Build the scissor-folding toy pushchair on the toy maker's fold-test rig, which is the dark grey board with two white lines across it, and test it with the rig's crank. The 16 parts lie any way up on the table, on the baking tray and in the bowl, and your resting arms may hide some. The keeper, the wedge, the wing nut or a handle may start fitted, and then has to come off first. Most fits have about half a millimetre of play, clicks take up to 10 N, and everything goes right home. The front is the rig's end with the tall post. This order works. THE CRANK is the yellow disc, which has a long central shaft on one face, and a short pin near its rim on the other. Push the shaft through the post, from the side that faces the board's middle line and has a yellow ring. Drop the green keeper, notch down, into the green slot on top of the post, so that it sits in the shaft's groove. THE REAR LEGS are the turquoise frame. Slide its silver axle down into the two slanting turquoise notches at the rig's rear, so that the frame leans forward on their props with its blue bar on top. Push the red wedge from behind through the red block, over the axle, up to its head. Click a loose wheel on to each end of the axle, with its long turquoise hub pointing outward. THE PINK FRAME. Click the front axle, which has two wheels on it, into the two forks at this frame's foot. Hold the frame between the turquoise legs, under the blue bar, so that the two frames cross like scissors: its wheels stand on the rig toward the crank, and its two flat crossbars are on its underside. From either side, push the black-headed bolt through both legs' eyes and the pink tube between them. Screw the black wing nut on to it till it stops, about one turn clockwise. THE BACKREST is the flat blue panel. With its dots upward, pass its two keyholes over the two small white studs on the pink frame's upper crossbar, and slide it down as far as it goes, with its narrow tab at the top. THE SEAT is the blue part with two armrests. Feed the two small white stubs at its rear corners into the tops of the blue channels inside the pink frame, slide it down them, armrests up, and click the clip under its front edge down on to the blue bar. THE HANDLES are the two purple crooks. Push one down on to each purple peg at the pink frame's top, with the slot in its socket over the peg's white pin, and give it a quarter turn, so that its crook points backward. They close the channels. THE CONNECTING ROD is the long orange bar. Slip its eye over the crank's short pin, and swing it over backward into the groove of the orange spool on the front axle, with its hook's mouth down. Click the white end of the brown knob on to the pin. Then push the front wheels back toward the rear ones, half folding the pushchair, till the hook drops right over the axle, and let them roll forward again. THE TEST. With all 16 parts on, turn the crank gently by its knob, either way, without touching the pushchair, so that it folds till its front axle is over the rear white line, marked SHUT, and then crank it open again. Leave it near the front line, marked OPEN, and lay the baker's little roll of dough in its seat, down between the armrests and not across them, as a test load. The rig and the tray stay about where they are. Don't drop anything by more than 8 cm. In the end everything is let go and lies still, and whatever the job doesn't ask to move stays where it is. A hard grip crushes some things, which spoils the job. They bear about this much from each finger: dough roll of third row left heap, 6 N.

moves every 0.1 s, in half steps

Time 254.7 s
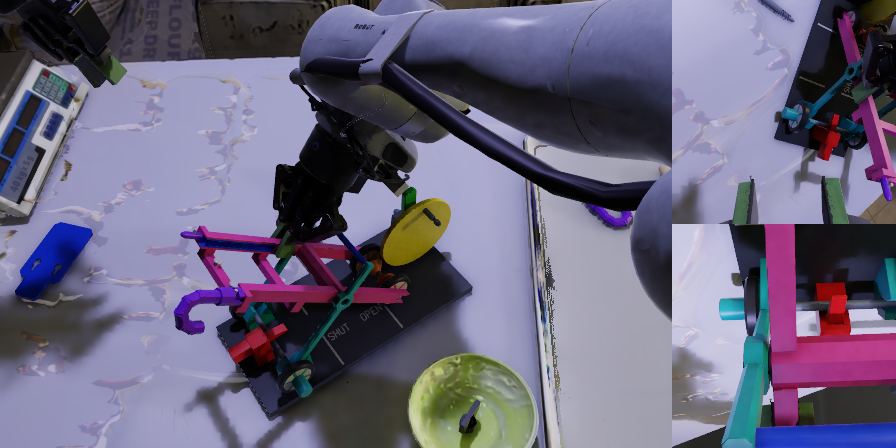C550 R468673381445575463556500417012e564577312 L424622410545589491576457451036e419552299

hold
hold
hold
hold
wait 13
L511522511500492504506
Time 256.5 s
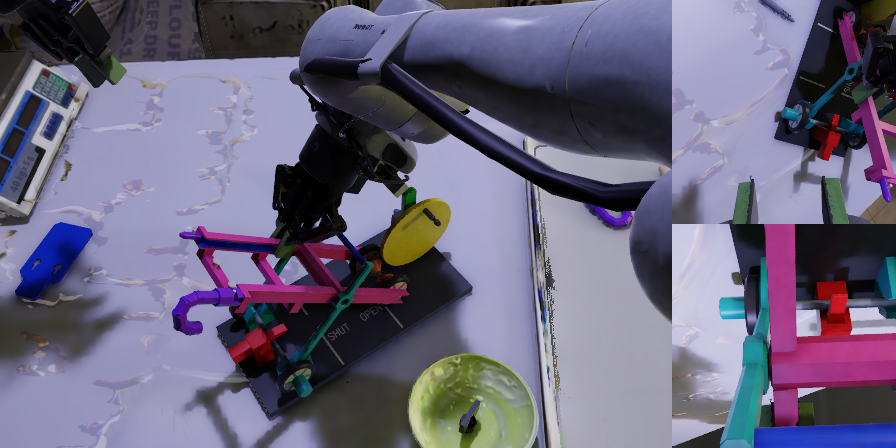C550 R467673381445575463556500417012e563577312 L424622410545589491576457451036e419552299

L521542523499486508506
L540578539496474514506
L557604549494468519500
L564622556493462523500
L563630560493462527500
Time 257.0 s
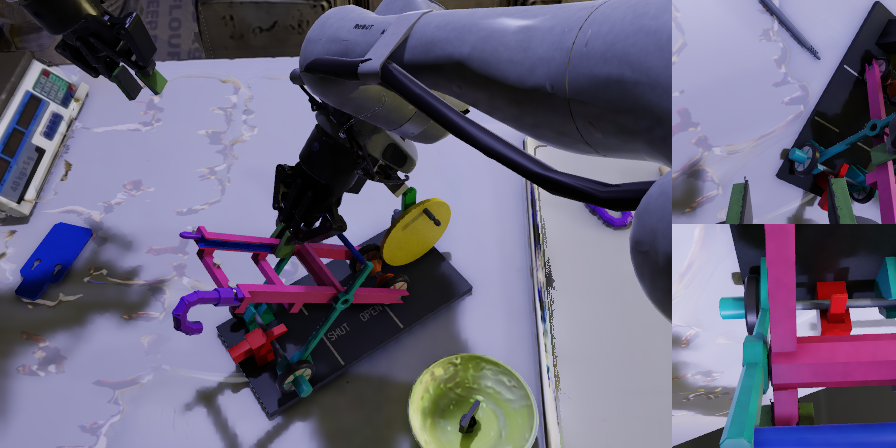C550 R467673381445575463556500417012e563577312 L432635418540592499587462469042e421553302

L557632561493462529500
L553628561493462529500
L551626562493462529500
L549626566493462527500
L546626568493462529500
